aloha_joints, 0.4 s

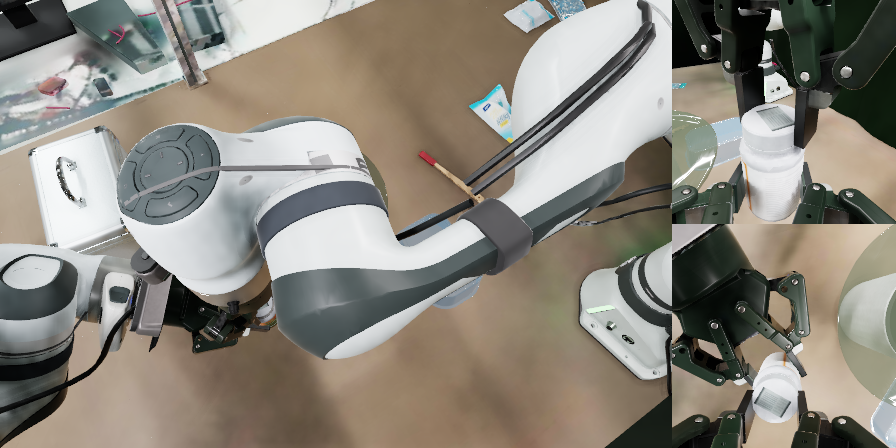R joints 35 33 43 -77 -21 100 51, 277 101 302, -2 -2 -100, 43 -90 1, 38. L joints -19 4 -10 -136 -72 103 138, 283 103 245, -52 -77 -36, -83 56 1, 45. Camera 115 84 880, 34 -21 -92, -50 -86 1
[-0.331, 0.072, -0.178, -2.371, -1.258, 1.799, 2.406, 0.51, 0.603, 0.568, 0.756, -1.342, -0.374, 1.744, 0.886, 0.43]

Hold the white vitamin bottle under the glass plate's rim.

[-0.333, 0.079, -0.180, -2.372, -1.248, 1.803, 2.418, 0.06, 0.564, 0.572, 0.814, -1.353, -0.411, 1.757, 0.521, 0.00]
